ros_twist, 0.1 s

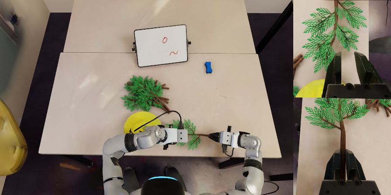R 283 -228 71, 26 79 -56, 96 -13 25, 9. L 260 -64 109, 13 -52 -84, -99 -1 -15, 22. Camera 59 41 1008, 40 3 -92, 3 -100 -1

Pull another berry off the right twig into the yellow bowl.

right_twist: {linear: {x: 0.000, y: 0.000, z: 0.000}, angular: {x: 0.00, y: 0.00, z: 0.00}}
right_gripper: {position: 0.000}
left_twist: {linear: {x: -0.034, y: -0.116, z: -0.030}, angular: {x: -0.04, y: 0.03, z: -0.08}}
left_gripper: {position: 0.023}
